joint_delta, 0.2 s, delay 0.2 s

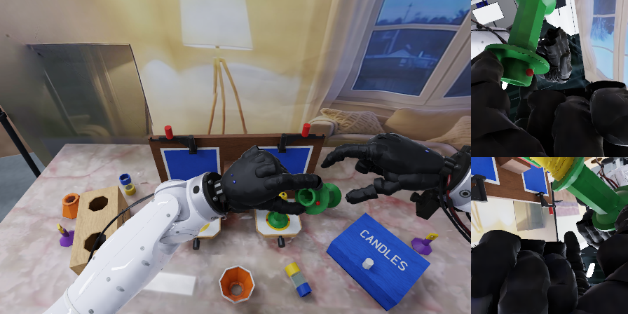R joints -95 -38 105 -115 -1 -39 30, 371 -178 397, -27 84 -48, -87 -43 -25, 44, tips -24 -123 182, -19 -179 186, -18 -134 104, -4 -136 98, 14 -135 95. L joints 70 -71 -53 -103 69 -39 28, 337 -120 390, -41 -87 -28, 39 -45 80, 27, tips 11 133 195, 10 173 183, 1 131 108, 14 131 99, 30 132 94. Camera 84 -9 723, 71 2 -70, 3 -100 0

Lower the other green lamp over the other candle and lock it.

R497472470498463495487503t500500500i500500500 L500500500500500500500473t500501500i500500500
